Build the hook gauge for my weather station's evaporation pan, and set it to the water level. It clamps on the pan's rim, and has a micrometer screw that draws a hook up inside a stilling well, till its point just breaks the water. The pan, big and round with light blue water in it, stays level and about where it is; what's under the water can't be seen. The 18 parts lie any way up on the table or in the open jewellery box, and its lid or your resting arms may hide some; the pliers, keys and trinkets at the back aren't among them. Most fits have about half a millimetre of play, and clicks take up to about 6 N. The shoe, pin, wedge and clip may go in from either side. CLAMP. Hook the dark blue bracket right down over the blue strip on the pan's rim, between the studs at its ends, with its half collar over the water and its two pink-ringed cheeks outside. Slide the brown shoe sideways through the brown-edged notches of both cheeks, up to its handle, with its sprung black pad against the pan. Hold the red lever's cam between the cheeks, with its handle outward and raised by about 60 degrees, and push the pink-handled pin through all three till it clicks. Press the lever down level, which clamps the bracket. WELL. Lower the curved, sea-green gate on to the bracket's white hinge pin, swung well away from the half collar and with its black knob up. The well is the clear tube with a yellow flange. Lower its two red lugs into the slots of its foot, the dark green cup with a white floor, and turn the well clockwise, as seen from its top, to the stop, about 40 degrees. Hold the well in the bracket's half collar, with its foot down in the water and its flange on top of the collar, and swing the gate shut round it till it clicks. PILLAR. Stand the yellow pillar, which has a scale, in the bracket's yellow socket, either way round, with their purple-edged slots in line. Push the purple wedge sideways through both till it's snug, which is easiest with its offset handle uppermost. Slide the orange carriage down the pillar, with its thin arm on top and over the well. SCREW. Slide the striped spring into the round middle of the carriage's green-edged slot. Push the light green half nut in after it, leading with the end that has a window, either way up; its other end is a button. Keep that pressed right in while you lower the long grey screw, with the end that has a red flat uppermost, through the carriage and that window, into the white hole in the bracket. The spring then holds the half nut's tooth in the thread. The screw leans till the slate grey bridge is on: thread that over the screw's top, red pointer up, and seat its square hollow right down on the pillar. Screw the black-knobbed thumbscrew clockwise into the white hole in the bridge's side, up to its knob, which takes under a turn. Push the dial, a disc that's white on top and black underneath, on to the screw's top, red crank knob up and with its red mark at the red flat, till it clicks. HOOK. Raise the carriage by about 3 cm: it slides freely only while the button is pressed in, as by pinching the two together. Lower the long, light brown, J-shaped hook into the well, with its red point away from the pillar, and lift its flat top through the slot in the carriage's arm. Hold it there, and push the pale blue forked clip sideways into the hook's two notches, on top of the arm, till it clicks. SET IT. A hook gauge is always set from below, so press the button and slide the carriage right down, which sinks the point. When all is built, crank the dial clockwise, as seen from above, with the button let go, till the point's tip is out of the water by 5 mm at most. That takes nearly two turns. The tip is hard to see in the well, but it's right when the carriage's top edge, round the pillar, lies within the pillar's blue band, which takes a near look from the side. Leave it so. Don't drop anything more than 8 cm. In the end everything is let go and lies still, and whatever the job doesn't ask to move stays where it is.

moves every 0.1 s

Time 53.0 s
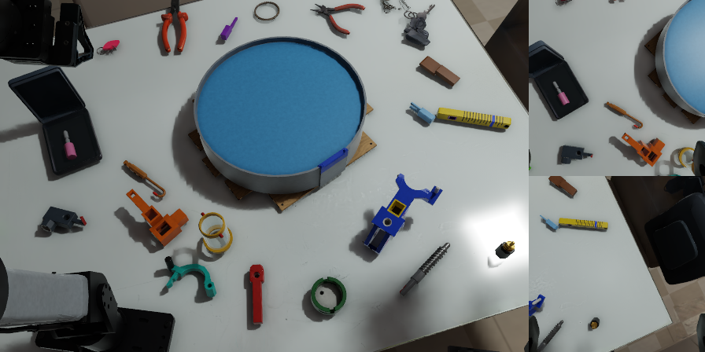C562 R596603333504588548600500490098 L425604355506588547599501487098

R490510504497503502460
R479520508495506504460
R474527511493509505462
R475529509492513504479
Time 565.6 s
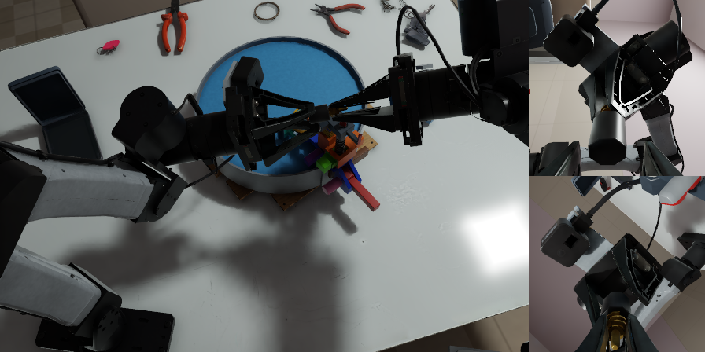C562 R512620338404529507516569430013 L507620336599488508487401502038

L507501507499497500500
L504501506499497500500
L501502505499497500500
L500501504
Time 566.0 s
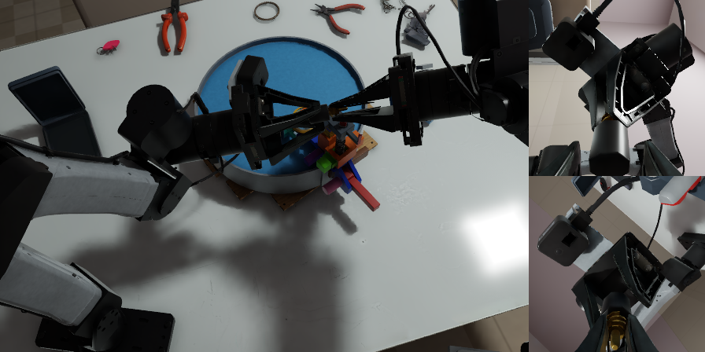C562 R512620338404529507516569430013 L509620337599488508487401502038

L500501504
L500501504
L500501503
L500501502
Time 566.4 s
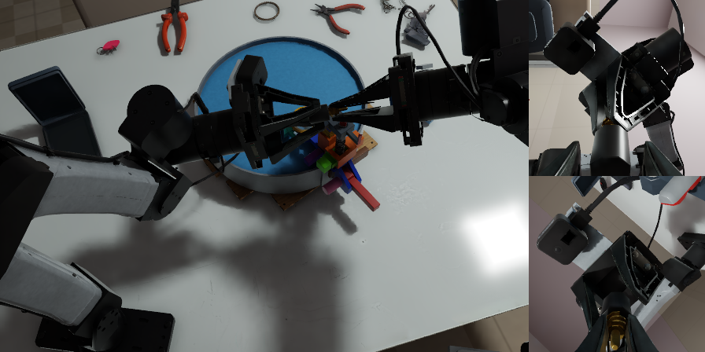C562 R512620338404529507516569430013 L509620338599487510487401502038

hold
hold
L500501500500500501470
L500500500500500501470
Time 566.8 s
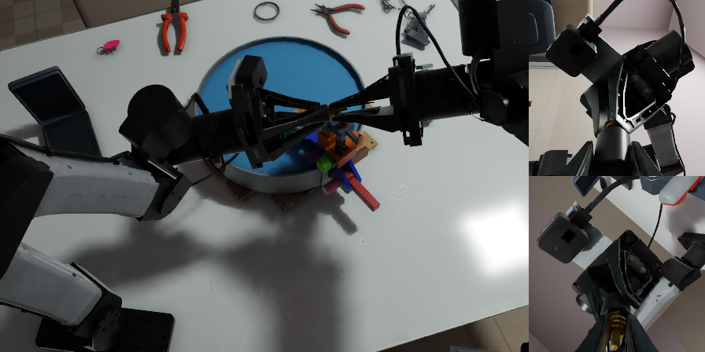C562 R513620338405529507516569430013 L509620338599488511487401503021

L499499500501500500486
L499499499501500500490
L500499499501500500490
L499499499501500500490
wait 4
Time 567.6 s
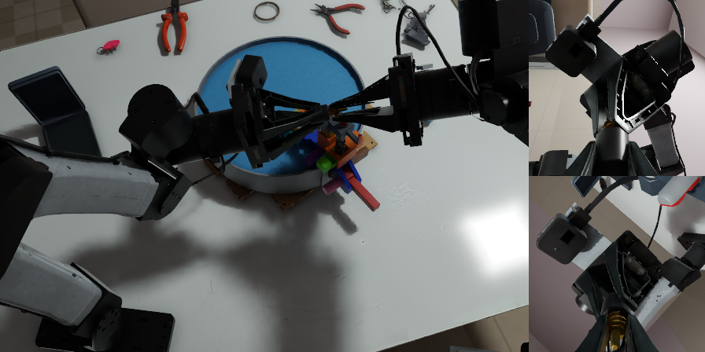C562 R513620338405529507516569429013 L509620338599488511488401502020

R500500500500500500514
R500500500500500500509
R500500500500500500506
hold
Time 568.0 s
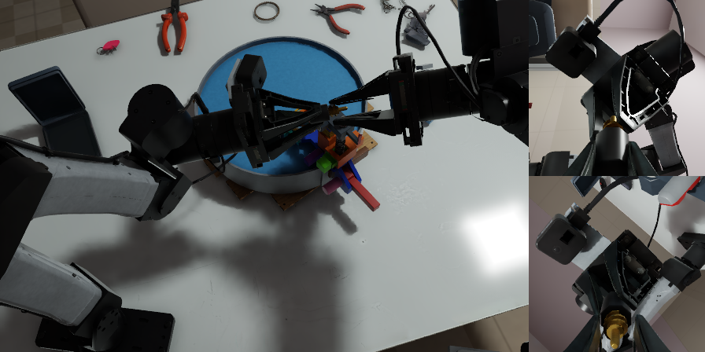C562 R513620338404529507516569429022 L509620338599488511488401501020

hold
hold
hold
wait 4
R507498500
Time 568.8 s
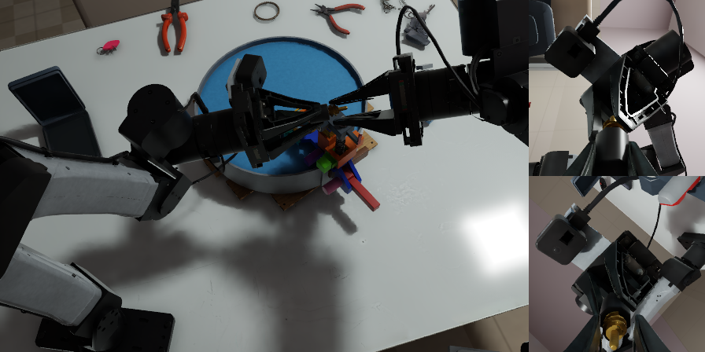C562 R513620338405529507516569429022 L509620338599488511488401502020

R513496499
R516495499
R513494501503501501500
R511493501504500501500
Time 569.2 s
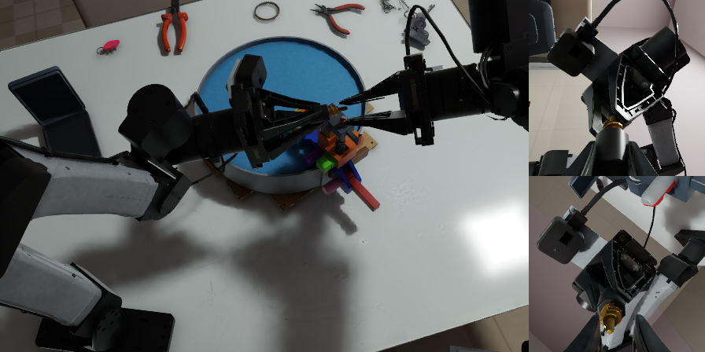C562 R516620338405530506516566427022 L509620338599488511488401502020

R511493499504500501500
R512492500504500501500
R512492500504500501500
R511491499504500501500
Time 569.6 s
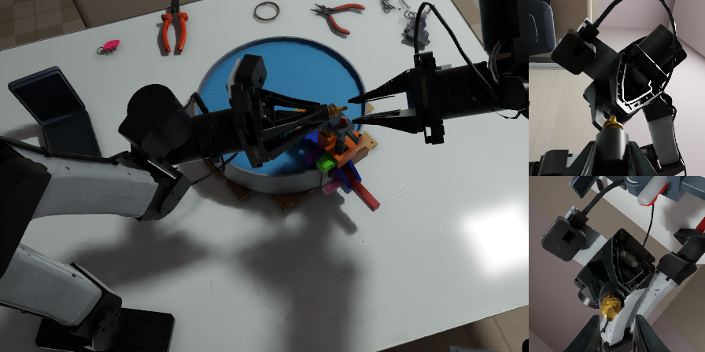C562 R519619338405529506516566427022 L509620338599488511487401502020

R511492499505500500500
R509493499504500500500
R506493500505500501500
R504494500504500501500
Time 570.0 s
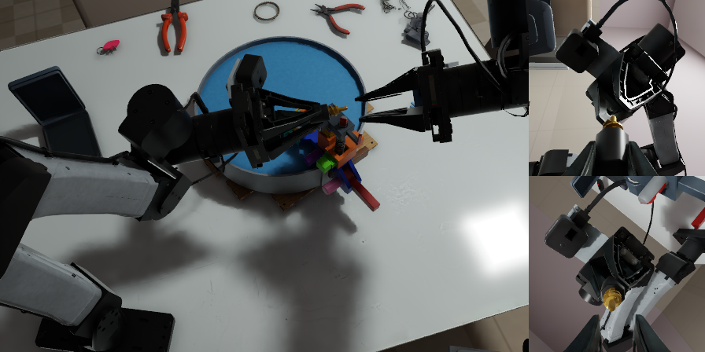C562 R520618338405529506516567427022 L509620338599488511487401502020

R504496499503500501500
R504496500503501500500
R504496500503501500500
R503496499
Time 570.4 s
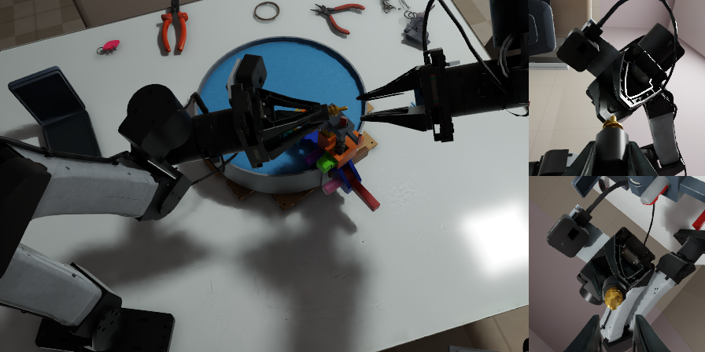C562 R521618338405529507516568428022 L509620338599488511487401502020

R502496499
R501497498
hold
hold
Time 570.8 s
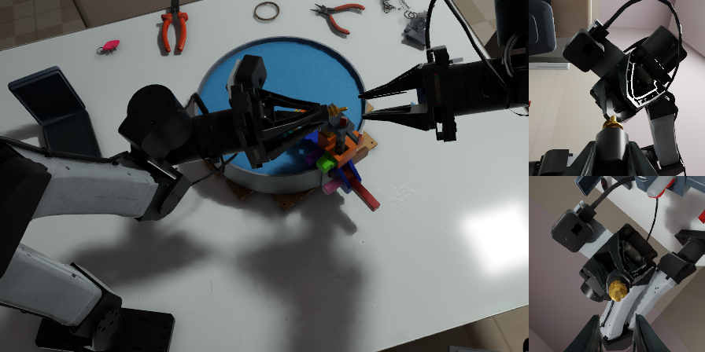C562 R521616338404529507515569430022 L509620338599488511488401502020

hold
R500502500
R500502500
R500502500
R500502500
R500502500
R500502500
hold
R500502500 L498506500495494501490
R500502500 L495512500491488501490
R496506497506499496500 L491517501488483502490
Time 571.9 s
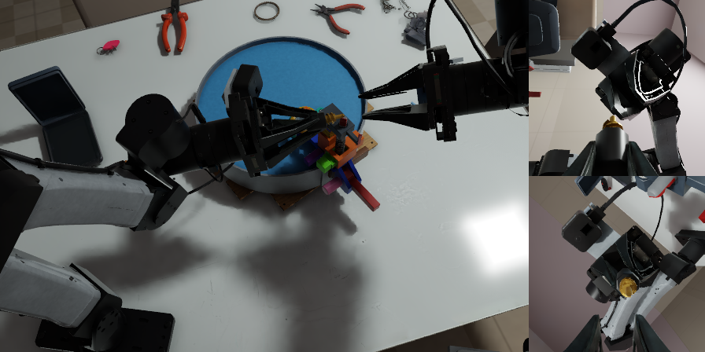C562 R521617338405529508515570430022 L508623336598490516489401506020

R491511494512498491500 L489520506487479502490
R488514492518498488500 L485523509488477502490
R487515492521497486500 L482525510488476503490
R489516493521497485500 L478529510488475505490
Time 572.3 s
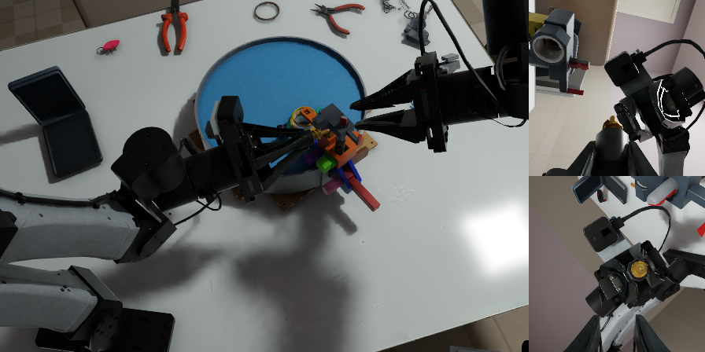C562 R518619336408537512524578442022 L503631335594497535491402516020

R491517495522498484500 L475529510489474505490
R492518496523497484500 L475527510491476504490
R494517496523497484500 L475527510492477504490
R495516497523497483500 L489519515496483501490
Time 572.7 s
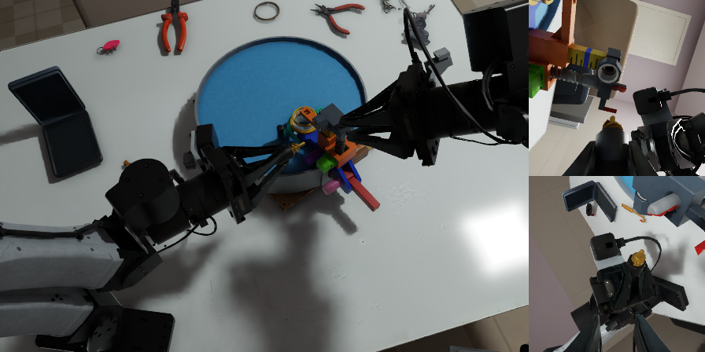C562 R516623334413547518537584462022 L496638335585504553491403521020

R495515497523497483500 L502511519501488497490
R496514498523497483500 L510510519500493498490
R497514498523497483500 L513513517497496501490
R499513499522497483500 L511500513
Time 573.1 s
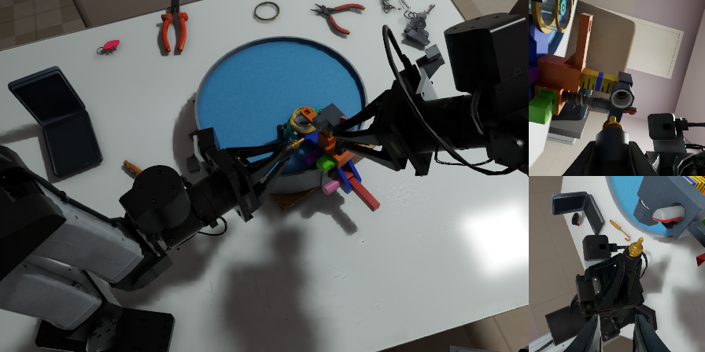C562 R515625332420554527551584483022 L497643339581503559489403521020

R499512499522497483500 L509493510501498498490
R500511500523497482500 L506495506
R501511500523497482500 L506496506
R502510501523497482500 L506497506
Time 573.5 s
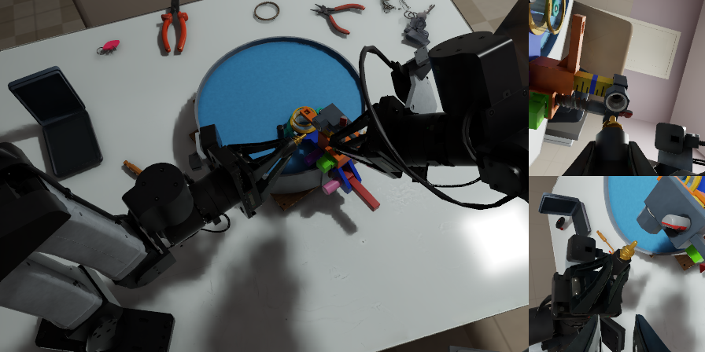C562 R514627331427558536563577504022 L498642340580502559488403520020

R502509501522497482500 L506497506
R502509501522497481500 L505497504
R503508501522497481500 L503497502
R504507502522498481500 L501499501
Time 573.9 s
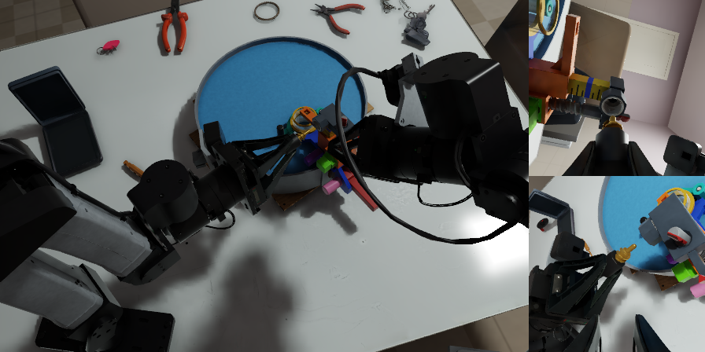C562 R514628331434560546574564522022 L499641341580502560488403519020

R504506502522498480500
R504506503521498480500
R504507504521498480500
R503508505518499482500
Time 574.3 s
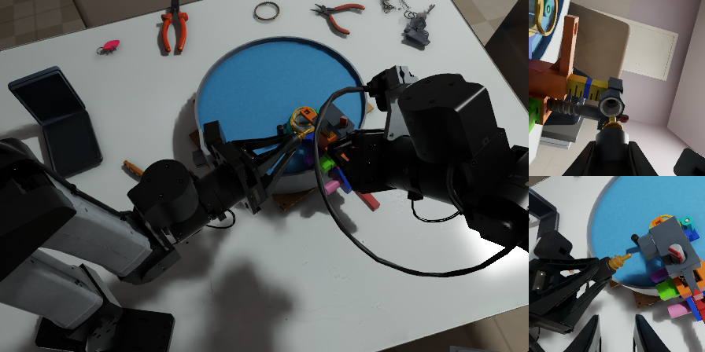C562 R514628331442559557582545537022 L499641341580501560487403519020

R501509506514500484500
R500510507512500487500
R499512507510500487500
R499516504506500488500
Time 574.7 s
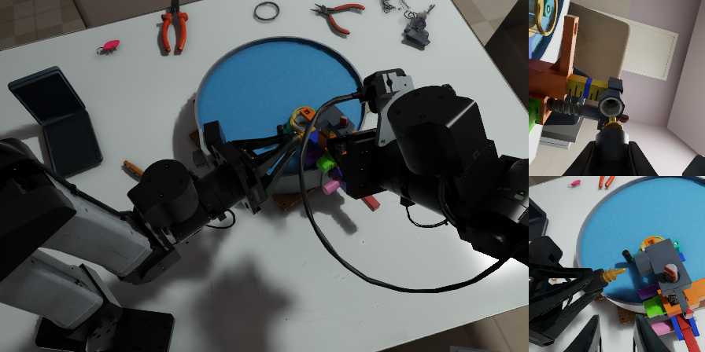C562 R513628333447555565585532542022 L499641341580501560487403519020

R499515502503500491500
R499513501501500493500
R498512500500500495500
R497511499499499496500
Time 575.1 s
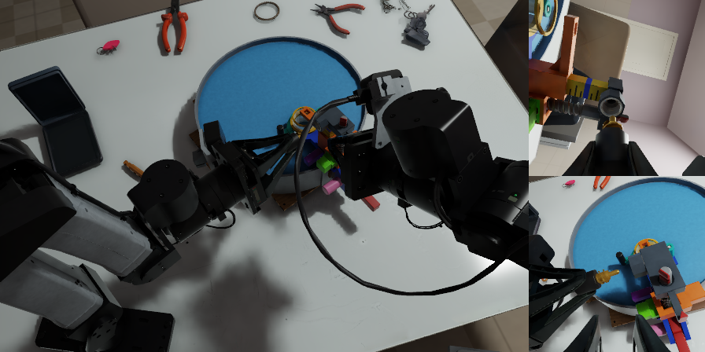C562 R514629334450555566586527543022 L499641341580501560487403519020

R497511499499499496500
R498510499499500497500
R499506499
R500502500
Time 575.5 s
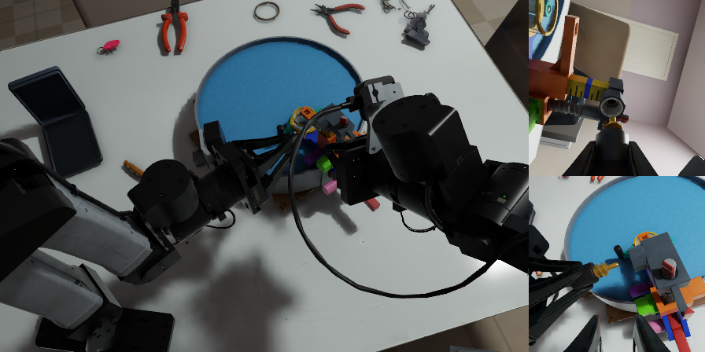C562 R513631333451557566587525543022 L499641341580502560487403519020

hold
hold
hold
L503500502500500500505
L506500504
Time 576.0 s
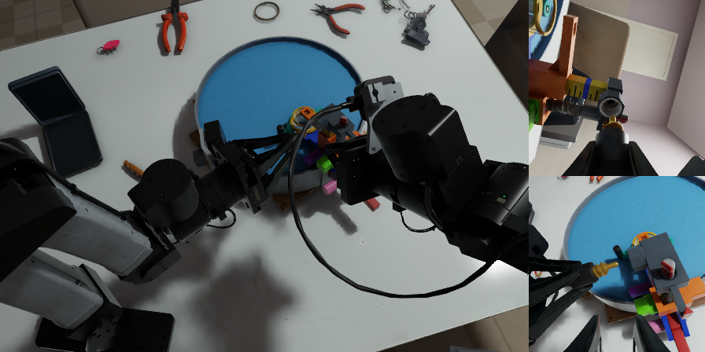C562 R513631333451558566587525543022 L500641342580501560487403519020

L508501506
L508502506499501500500
L507502506
L507502506
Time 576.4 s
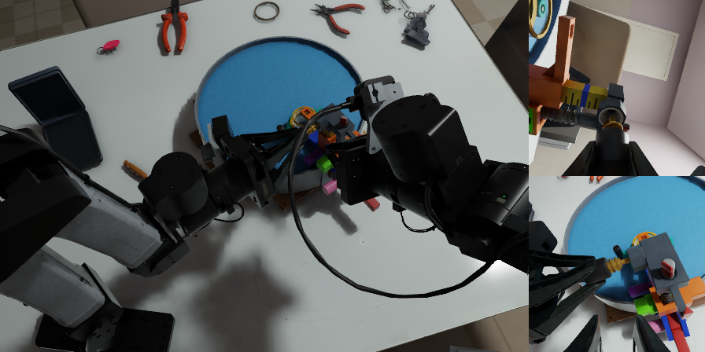C562 R513631333451558566587525543022 L502641344580502560487403520020

L505502504
L504500504
L505499505
L505500504
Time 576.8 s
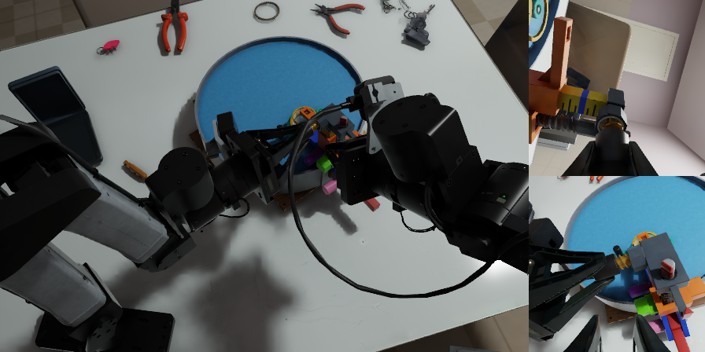C562 R513631333451558566587525543022 L504641345580502560487403520020

L503501503506500504500
L502501502512500509500
L501501501518500513500
L501500501522499516500
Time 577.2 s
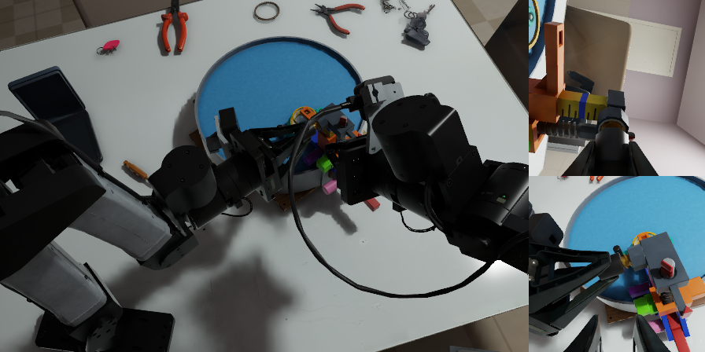C562 R513631333451558566587525543022 L505641346580502560494401511020

L501500501523499517500
L501500501524499518500
L501500501525500518500
L500500501525500518500
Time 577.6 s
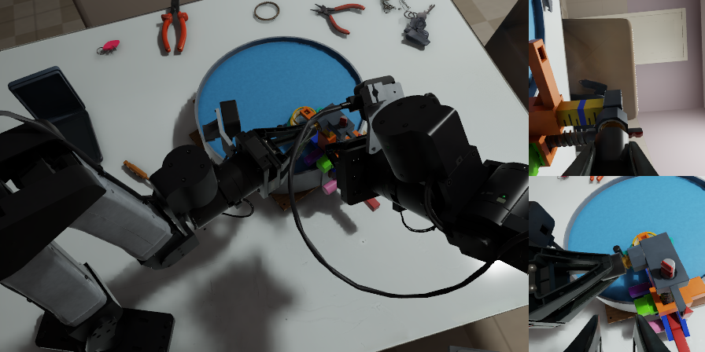C562 R513631333451558566587525543022 L505641346580502560510401490020

L500500501525499518500
L500500501525499518500
L500500501525499519500
L500500501525499519500
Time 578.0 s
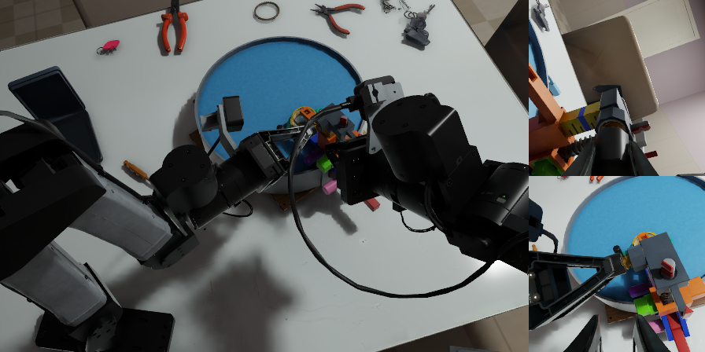C562 R513631333451558566587525543022 L505641346580502560526409468020

L501499501526499519500
L501499501526499518500
L501499501525499518500
L500499501525499518500
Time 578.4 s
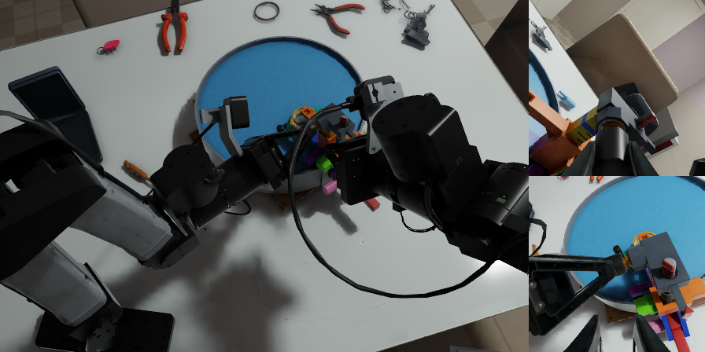C562 R513631333451558566587525543022 L505641346580502560538422451020

L501499501525499518500
L501499501526499518500
L501499501526499518500
L501499501525499518500
